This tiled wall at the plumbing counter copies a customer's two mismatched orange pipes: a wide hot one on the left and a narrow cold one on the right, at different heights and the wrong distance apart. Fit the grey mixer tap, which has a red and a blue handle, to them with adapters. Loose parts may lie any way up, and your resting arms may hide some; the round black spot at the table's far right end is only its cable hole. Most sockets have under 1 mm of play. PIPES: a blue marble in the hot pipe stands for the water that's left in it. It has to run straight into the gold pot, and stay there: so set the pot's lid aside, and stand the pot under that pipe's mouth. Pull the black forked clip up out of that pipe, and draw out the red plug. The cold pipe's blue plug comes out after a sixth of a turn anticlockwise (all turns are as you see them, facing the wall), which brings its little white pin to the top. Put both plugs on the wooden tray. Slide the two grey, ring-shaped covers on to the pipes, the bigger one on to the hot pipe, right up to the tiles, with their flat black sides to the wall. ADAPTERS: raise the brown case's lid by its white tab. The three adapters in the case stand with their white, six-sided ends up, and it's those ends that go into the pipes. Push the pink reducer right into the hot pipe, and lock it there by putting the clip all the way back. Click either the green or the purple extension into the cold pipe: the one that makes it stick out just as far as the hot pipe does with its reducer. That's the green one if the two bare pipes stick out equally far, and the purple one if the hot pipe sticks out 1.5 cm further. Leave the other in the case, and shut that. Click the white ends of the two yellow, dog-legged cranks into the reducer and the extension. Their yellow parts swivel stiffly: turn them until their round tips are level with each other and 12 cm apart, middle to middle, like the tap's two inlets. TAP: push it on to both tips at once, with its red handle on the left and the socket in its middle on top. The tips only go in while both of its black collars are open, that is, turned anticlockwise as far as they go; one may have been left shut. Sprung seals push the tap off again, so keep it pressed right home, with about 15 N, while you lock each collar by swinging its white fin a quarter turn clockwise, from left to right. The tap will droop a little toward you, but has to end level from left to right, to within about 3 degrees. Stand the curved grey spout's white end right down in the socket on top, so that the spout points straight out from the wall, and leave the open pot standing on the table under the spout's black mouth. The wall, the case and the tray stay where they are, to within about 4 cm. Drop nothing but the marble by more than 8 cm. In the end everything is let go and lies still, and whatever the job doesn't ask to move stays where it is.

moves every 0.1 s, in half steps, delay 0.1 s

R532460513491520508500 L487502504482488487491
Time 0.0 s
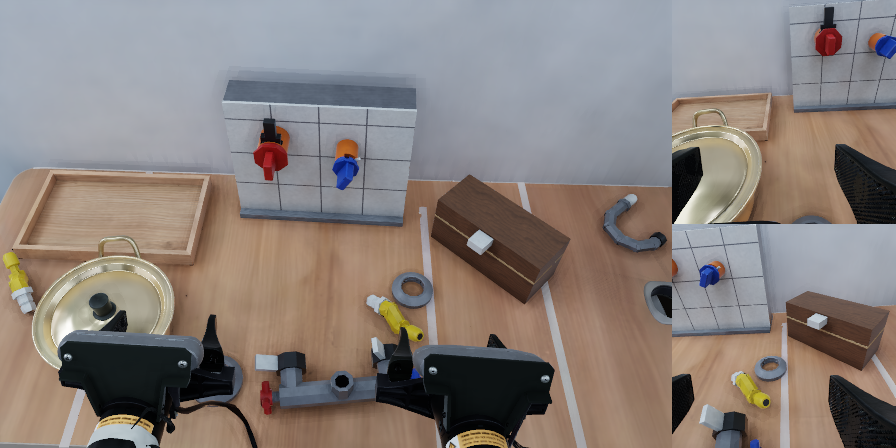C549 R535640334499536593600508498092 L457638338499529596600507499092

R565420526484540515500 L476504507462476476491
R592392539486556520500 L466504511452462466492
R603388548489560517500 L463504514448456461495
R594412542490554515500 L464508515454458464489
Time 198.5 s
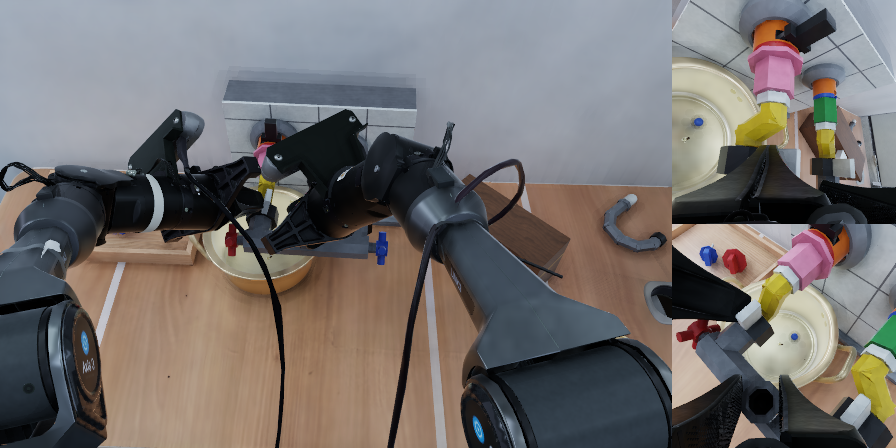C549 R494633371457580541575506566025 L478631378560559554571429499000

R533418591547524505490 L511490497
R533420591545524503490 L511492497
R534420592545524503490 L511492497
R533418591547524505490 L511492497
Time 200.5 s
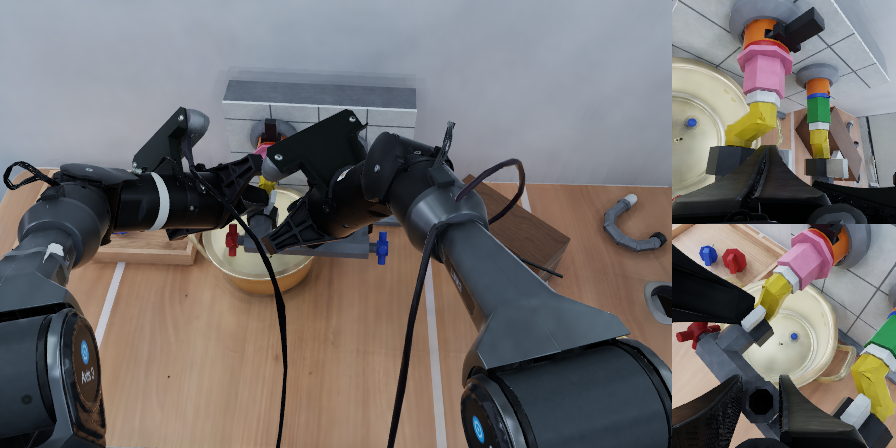C549 R494633371457580541575507566025 L479629377561558554570429499000

R501502501500500500517 L465454490499492490514
R504500504501500499517 L462434495499478482508
R506500506501502499514 L470424510495458469509
R504506499 L483424522490446462500
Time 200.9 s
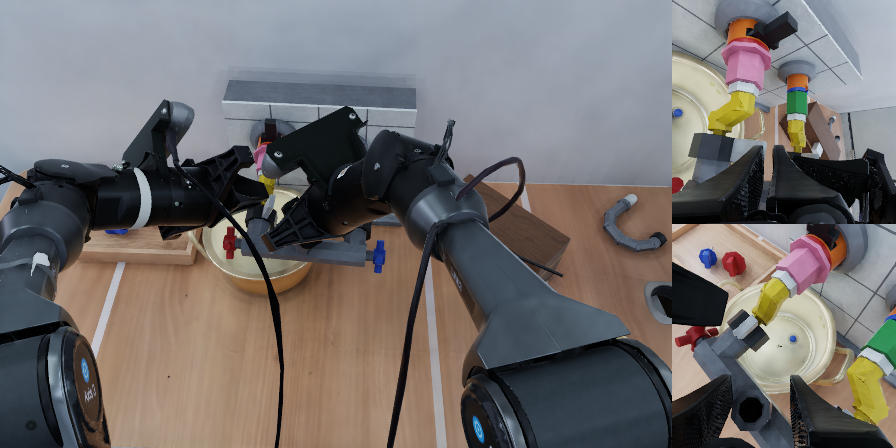C549 R494632372457580543575505566041 L478620373565553555562422502009

R517484480494504500500 L484474501476436459500
R530458465493506501500 L479528476464430460500
R529454469484532513494 L475582454451430464514
R520464478474556522494 L478606446445434467514
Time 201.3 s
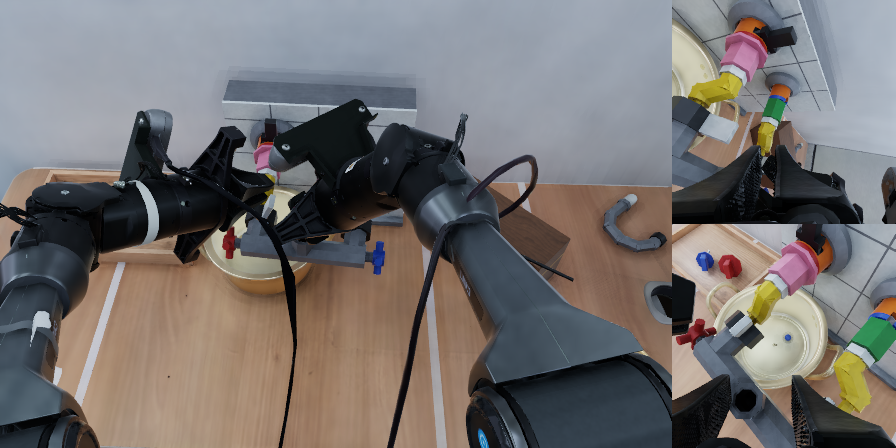C549 R497627370458580544578507562039 L480621368559549564536413534019

R514482489467572529490 L493600467449438468525
R510490493464576532493 L507588490455442468519
R504496493461576532491 L497552511473456481509
R501500493460576534494 L480524520487470493500
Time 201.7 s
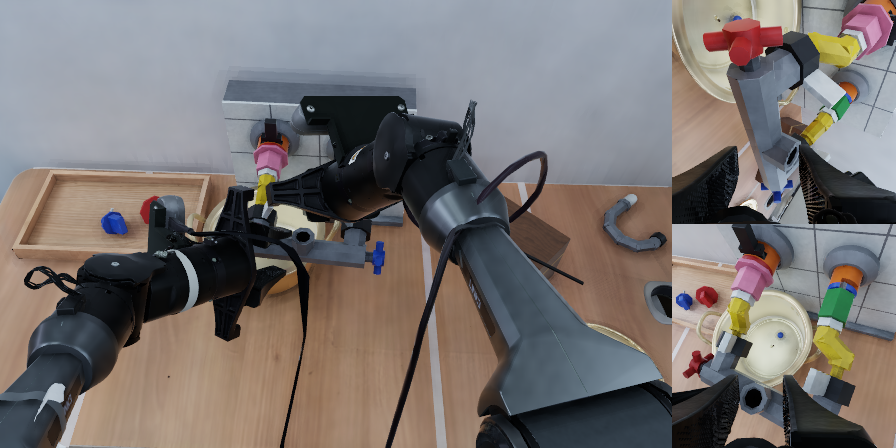C549 R500624369464580547593530520027 L484636361553557563510422562043

R501506493460576534492 L473512521496480501500
R501514493459576532495 L473510518499486504500
R504516493459578532493 L472510517500486506500
R504516493460580531495 L472510517500488506500
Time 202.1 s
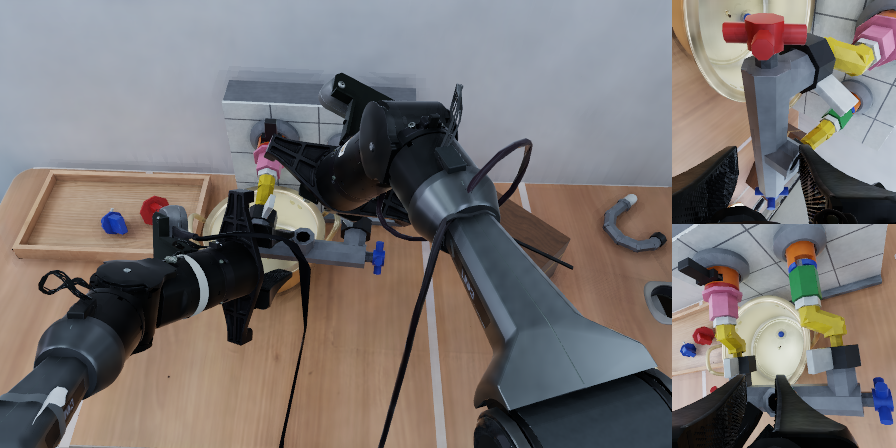C549 R500624368468583546584547472018 L484636362552557564506423564043

R506520500460580528492 L474510514500490506500
R506524506460580525494 L483506508499494504500
R506530511460582522495 L489502506
R507532513462582521500 L494500503
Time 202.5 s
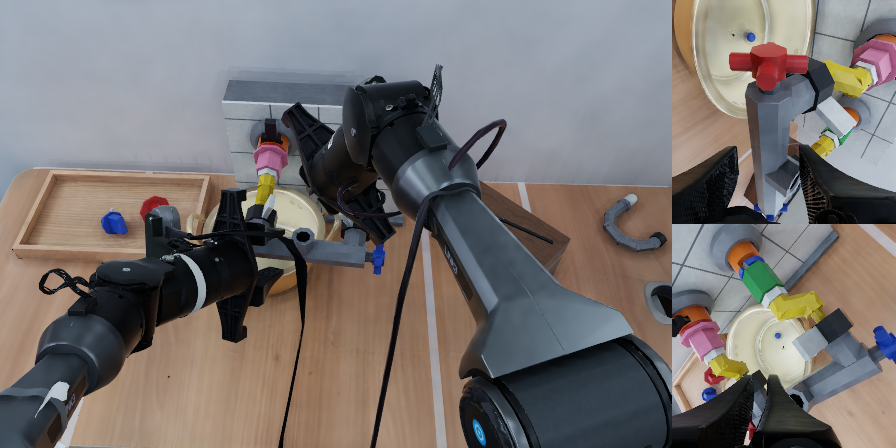C549 R499626369475587543552550431009 L481637363548558566504423564043

R508534514463584519491
R510532513463584517492
R508526503473558510500
R507520493483530503500
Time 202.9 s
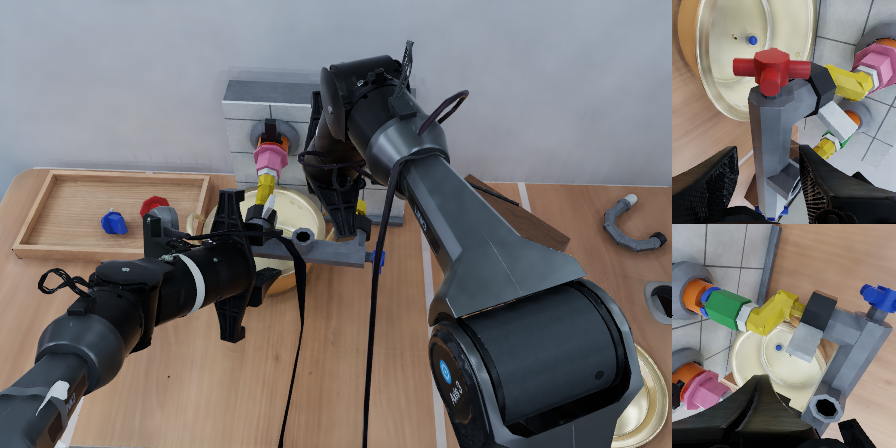C549 R498629372483591538510540409000 L481638363548559566505424564043

R504514487490510498500
R504512487492502497500
R504512487493500496500
R503512486493500496500
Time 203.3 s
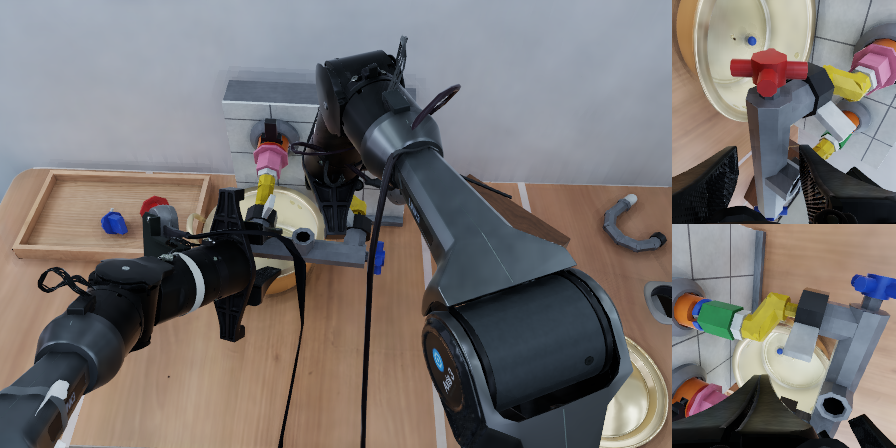C549 R498629372484591537506539408000 L481637363547558566505424564043

R503510489494500497500
R503508492
R503506494
R501506496
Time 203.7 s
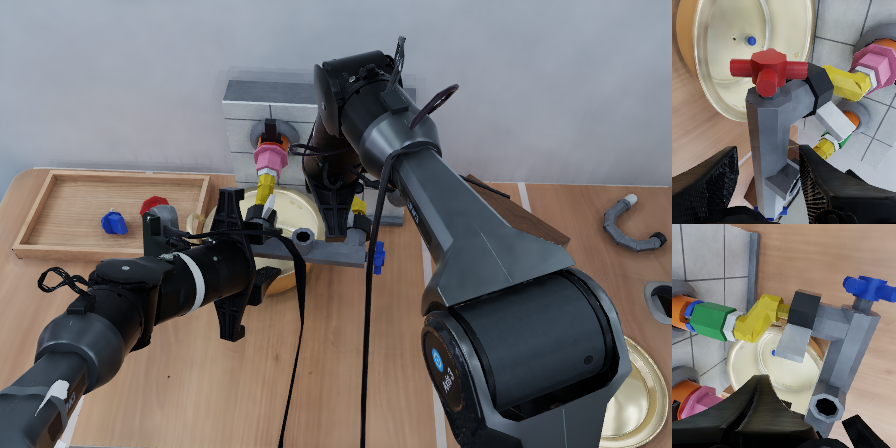C549 R498630371485592536507537407000 L481637363547558566505424564043

R500506497
R501504499
hold
hold
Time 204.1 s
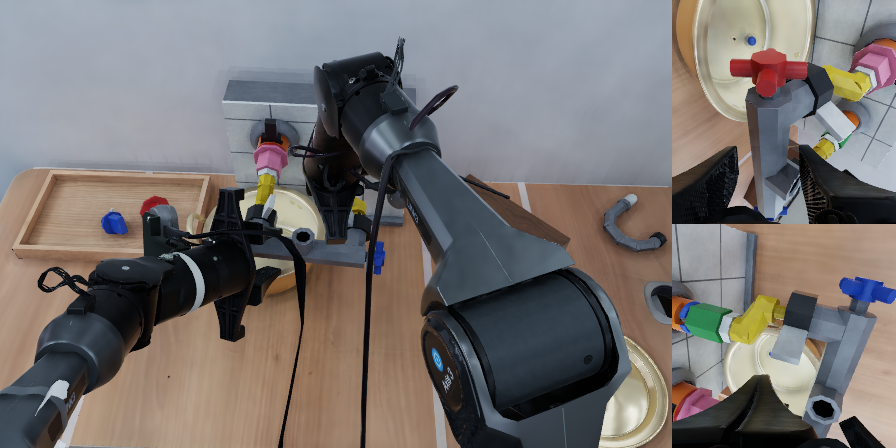C549 R498630371485592535507536407000 L481637363547558566505424564043

hold
L507508510500504503500
L511516520501510507500
L514518523501508507500
L515514521503506503500
L513506513
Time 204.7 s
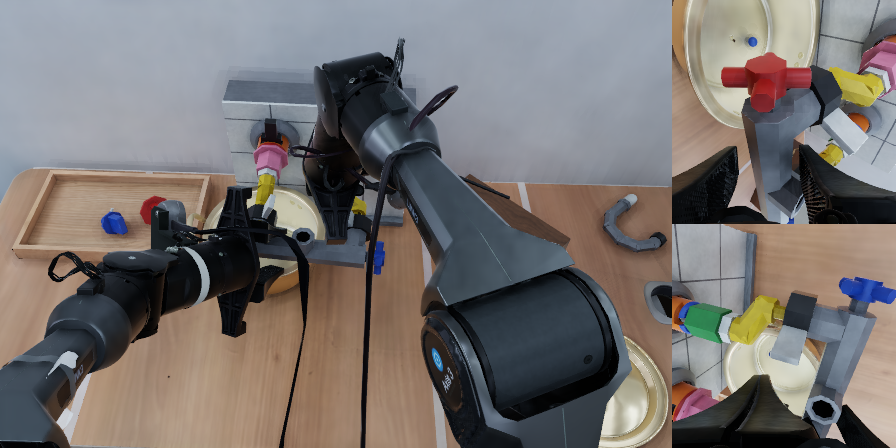C549 R498630371485592535507536407000 L482640366549560563509425565043

L507500507
L506498503503500500460
L506498500501502501460
L504498501501502501472
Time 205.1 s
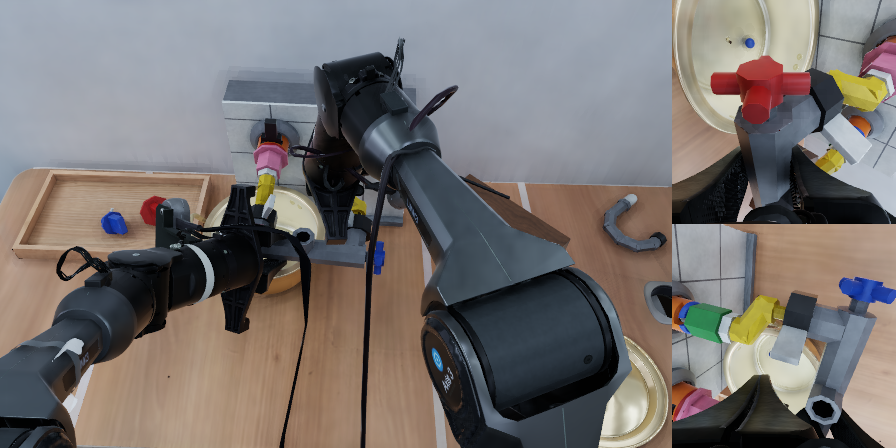C549 R498630371485592535507536407000 L482641367548560564509424564027

L504498501500500500473
L504498499500502500473
L503498500501500499473
L503498500
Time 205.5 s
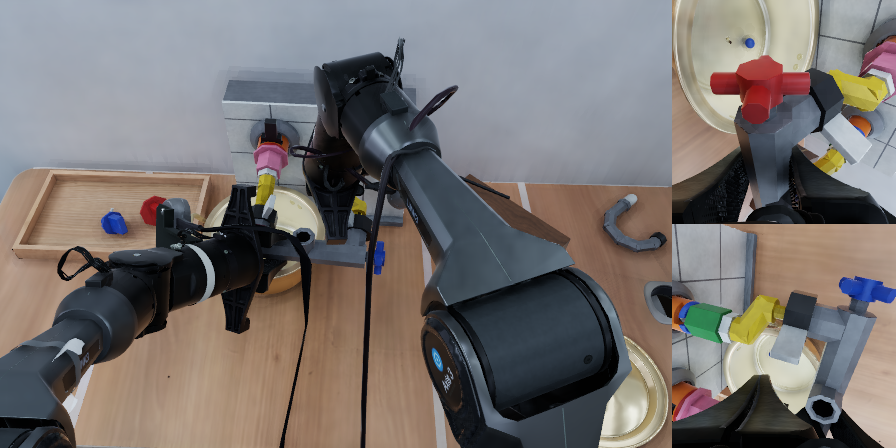C549 R498630371485592535507536407000 L482641367548560564509424564027

L503498500
L503498500
hold
L504494504497494500490
L504488507493486501490
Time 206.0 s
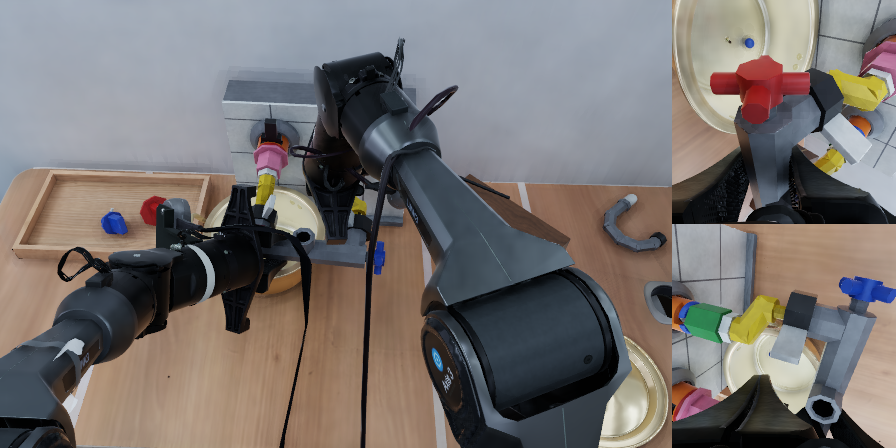C549 R498630371485592535507536407000 L483641367548560564510424564027

L500482511494486500490
L494478517500488497490
L491476520506490497490
L488472523509490497490
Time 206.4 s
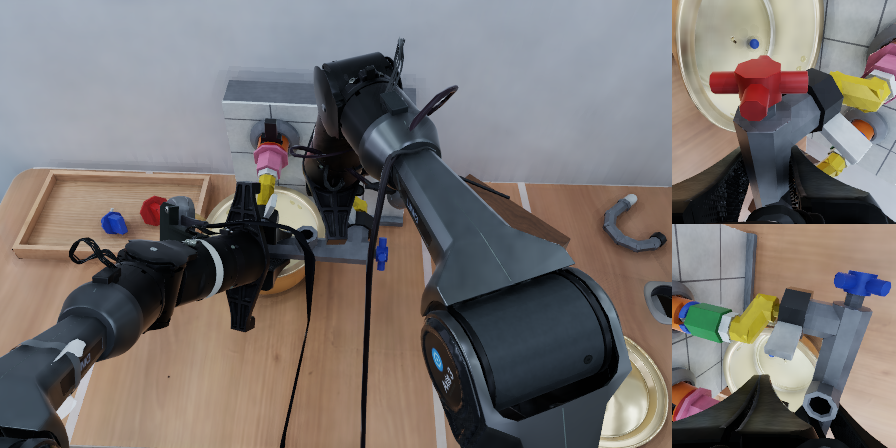C549 R498630371485592535507536407000 L483641367545563563508427568027

L486468528509488497490
L483464531511486497490
L480460537511484497490
L477456539513484499490
L474452542514482497490
L471448545516480499490
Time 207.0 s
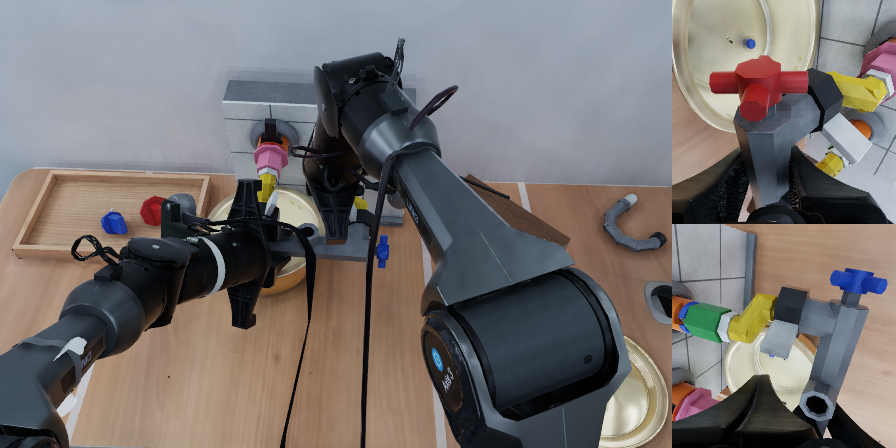C549 R498630371485592535507536407000 L483640368544563564508426567027

L468446548517480497490
L466442551518478499490
L466442551520480500490
L466440551518480499490
